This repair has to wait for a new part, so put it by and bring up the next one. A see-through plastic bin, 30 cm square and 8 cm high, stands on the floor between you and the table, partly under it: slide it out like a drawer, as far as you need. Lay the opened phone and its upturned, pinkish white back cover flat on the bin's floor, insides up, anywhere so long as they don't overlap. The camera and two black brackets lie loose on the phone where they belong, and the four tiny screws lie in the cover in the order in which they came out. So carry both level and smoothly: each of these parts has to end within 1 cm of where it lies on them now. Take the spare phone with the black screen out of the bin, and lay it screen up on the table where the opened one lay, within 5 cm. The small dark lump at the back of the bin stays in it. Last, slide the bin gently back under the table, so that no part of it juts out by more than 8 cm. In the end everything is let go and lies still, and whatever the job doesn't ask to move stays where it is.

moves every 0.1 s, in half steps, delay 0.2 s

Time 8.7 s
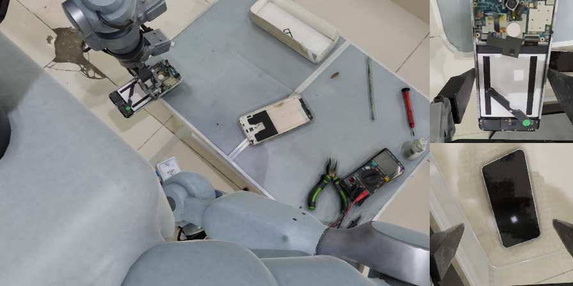C569 R477758302488598512586504550091e557644262 L455708363505600505563501422072e378605400

R509500502503482500500
R506498503501488499500e503474535 Le506488503
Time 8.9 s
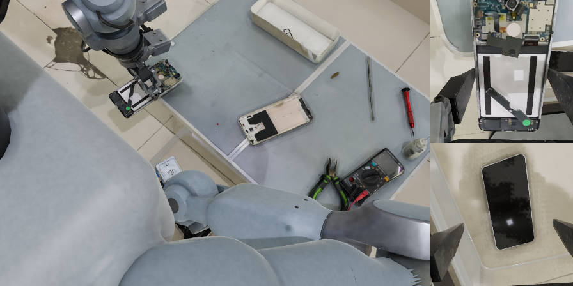C569 R478758303487598513583504555091e559641265 L455708363505600505563501422072e378605400

R504500501e501484528 Le506488503
hold
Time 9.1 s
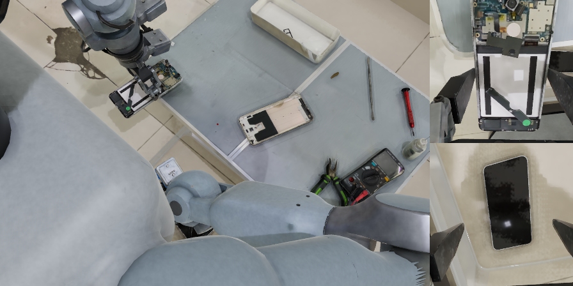C569 R479758303487598513582504557091e559639268 L455708363505600505563501422072e378605400

hold
hold
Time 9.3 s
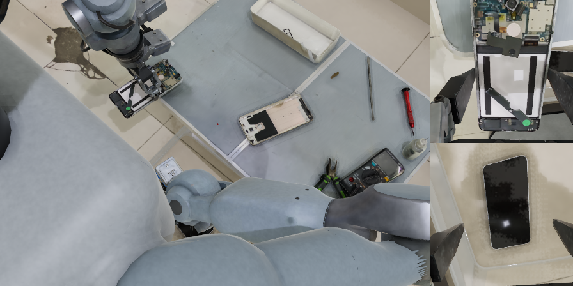C569 R479758303487598513581503558091e559638269 L455708363505600505563501422072e379604400

hold
R501512501
R501524501
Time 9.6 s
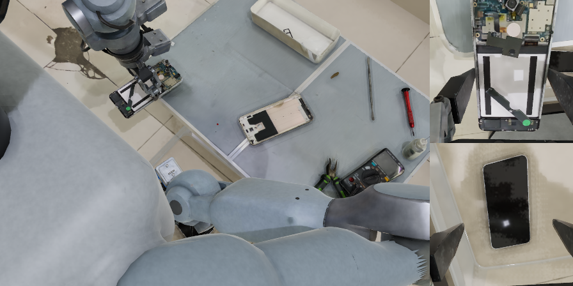C569 R479758303487598513581503558091e559638270 L454708363505600505563501422072e379604400

R500548500500496500500e485502543
R499564501e477506558
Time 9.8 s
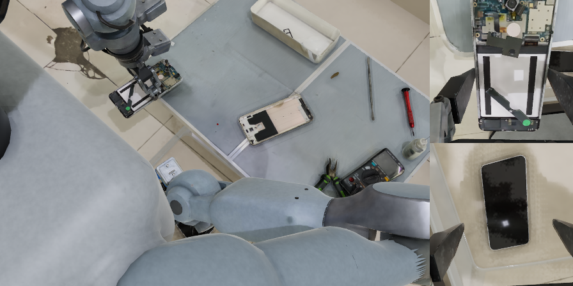C569 R479760304488598513581502558091e558639271 L454708363505600505563501422072e379604400

R509572502500494497500
R510574501500494497500
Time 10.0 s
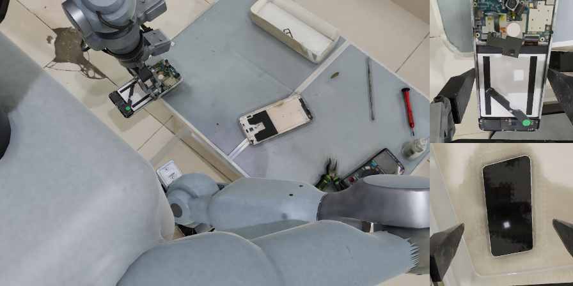C569 R478767304487598513580503560091e555640276 L454708363505600505563501422072e379604400

R503562500
R500550500e476514529
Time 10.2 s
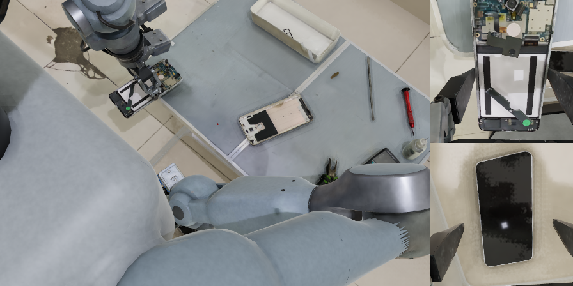C569 R479774305487598513579502561091e553642279 L455708363505600505563501422072e379604400

R499536501e481508529
R501528499
